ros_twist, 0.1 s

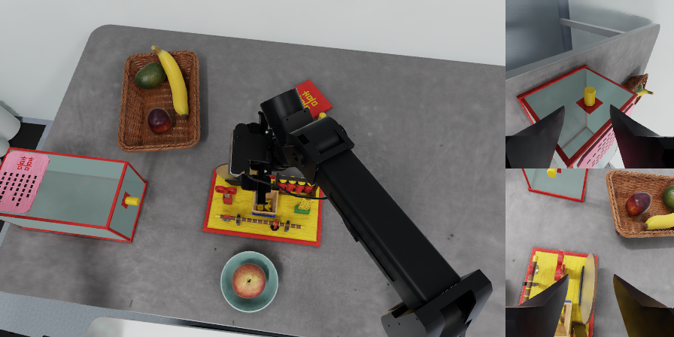R 399 58 163, 10 61 -79, 98 7 18, 50. L 285 593 124, 67 -32 -68, 71 -1 70, 49. Camera 144 5 765, 38 4 -92, 11 -99 0

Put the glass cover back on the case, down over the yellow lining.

right_twist: {linear: {x: -0.038, y: 0.146, z: -0.005}, angular: {x: -0.06, y: -0.45, z: 0.07}}
right_gripper: {position: 0.050}
left_twist: {linear: {x: 0.000, y: 0.000, z: 0.000}, angular: {x: 0.00, y: 0.00, z: 0.00}}
left_gripper: {position: 0.050}
